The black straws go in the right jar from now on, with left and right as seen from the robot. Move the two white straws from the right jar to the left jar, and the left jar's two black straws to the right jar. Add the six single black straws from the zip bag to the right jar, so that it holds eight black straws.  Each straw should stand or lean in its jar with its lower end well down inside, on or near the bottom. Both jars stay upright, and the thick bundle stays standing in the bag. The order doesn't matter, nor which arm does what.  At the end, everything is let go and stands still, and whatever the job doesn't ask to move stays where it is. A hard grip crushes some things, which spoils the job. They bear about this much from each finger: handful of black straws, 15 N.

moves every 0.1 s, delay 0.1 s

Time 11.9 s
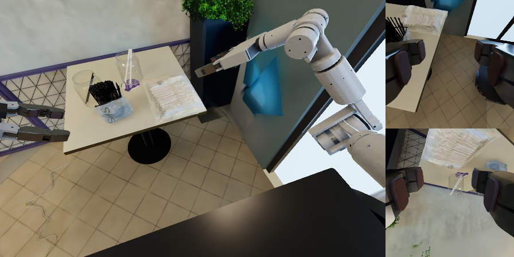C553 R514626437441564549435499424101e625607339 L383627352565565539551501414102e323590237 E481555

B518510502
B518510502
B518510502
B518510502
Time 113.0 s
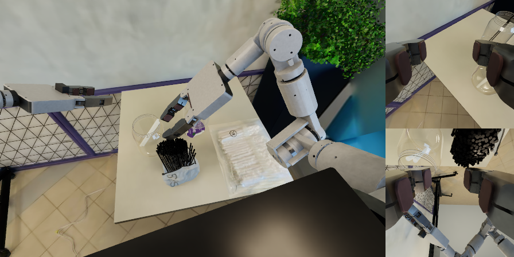C552 R474637357432573488516499401072e589618335 L402634397543559568584501446100e341609252 E481555

B486485507
B486486507
B486486507
B486486507
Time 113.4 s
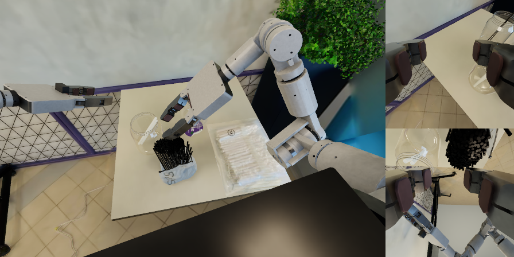C553 R477639349433573488516499401072e592620327 L405636389543559568584501446100e344611244 E481555

B486486507
B486486507
B486486507
B486486507
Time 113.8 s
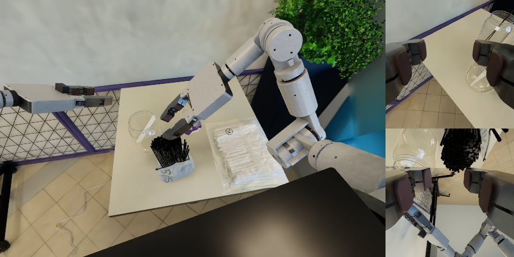C553 R474636356433573487517499401072e589617335 L400633395543559569585501447100e342608249 E481555

B486486507
B487485507
B487485507
B487485507
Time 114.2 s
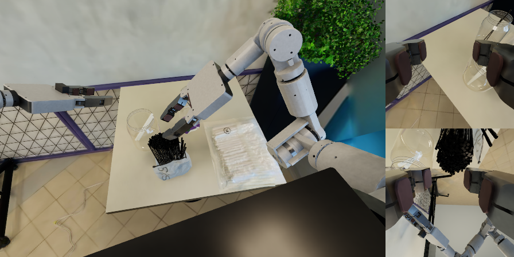C552 R475637355433573488517499401072e590618333 L402634394543559569584501446100e343609248 E481555

B486486507
B486486507
B486486507
B486486508
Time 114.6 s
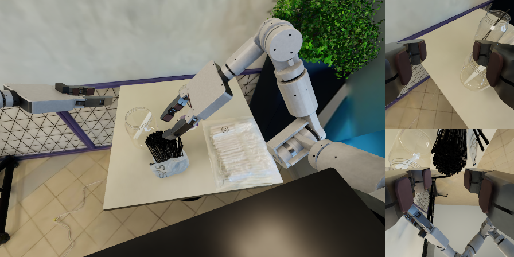C553 R475637356432573489515499401072e589618332 L402634397544559568583501445100e341609252 E481555

B486486507
B486486507
B486486507
B486486507
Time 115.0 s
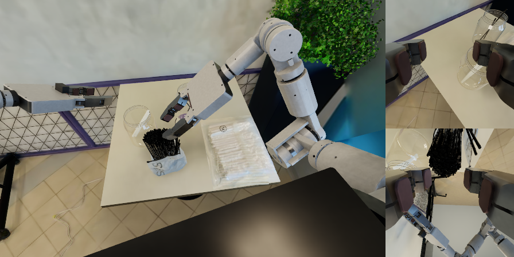C553 R475639354433573488516499401072e590620332 L403636394543559568584501446100e342611248 E481555

B486486507
B486486507
B487485507
B487485507
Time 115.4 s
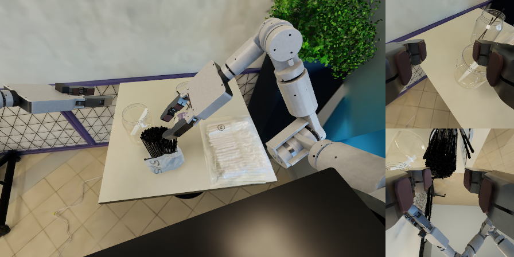C553 R475639355433573488517499401072e590620334 L402636394543559569585501447100e343611248 E481555

B487485507
B486486507
B486486507
B489490506
